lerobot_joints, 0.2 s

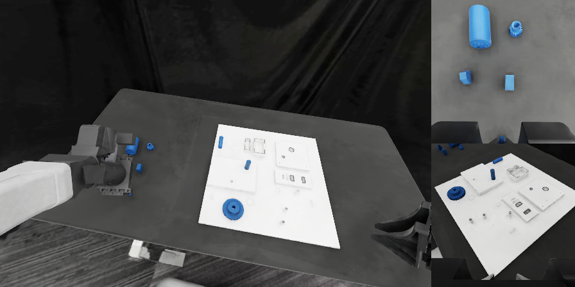R joints -38 94 67 -65 -54 -91, 287 -334 116, 48 64 -59, 79 -61 -2, 30. L joints 8 89 48 -22 -1 -1, 307 297 31, 45 9 -89, 16 -99 -2, 9. Camera 128 34 548, 61 6 -79, 17 -98 5
{"right_j1.pos": -38.2, "right_j2.pos": 93.9, "right_j3.pos": 67.0, "right_j4.pos": -64.9, "right_j5.pos": -53.7, "right_j6.pos": -90.6, "right_grip.pos": 40, "left_j1.pos": 8.1, "left_j2.pos": 88.9, "left_j3.pos": 47.6, "left_j4.pos": -21.6, "left_j5.pos": -1.4, "left_j6.pos": -0.6, "left_grip.pos": 13}

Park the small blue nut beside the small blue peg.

{"right_j1.pos": -38.2, "right_j2.pos": 93.9, "right_j3.pos": 67.0, "right_j4.pos": -64.9, "right_j5.pos": -53.7, "right_j6.pos": -90.6, "right_grip.pos": 40, "left_j1.pos": 8.8, "left_j2.pos": 88.6, "left_j3.pos": 46.8, "left_j4.pos": -18.1, "left_j5.pos": -0.4, "left_j6.pos": -0.4, "left_grip.pos": 0}
